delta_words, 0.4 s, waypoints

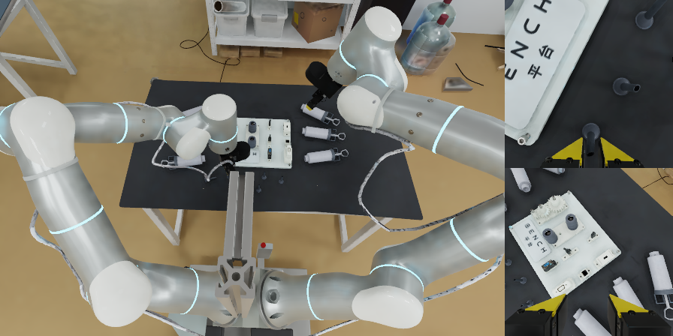R 229 747 682, -24 95 18, 63 1 77, 33. L -69 983 544, 0 100 0, 39 0 -92, 12. Camera 1034, 2 87 49, 100 -3 0

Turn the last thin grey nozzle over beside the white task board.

R right 18 up 13 away 8 tipnear 7 cw 12 tipright 8 open 1 L left 7 up 22 near 3 tipnear 1 tipleft 1 open 18
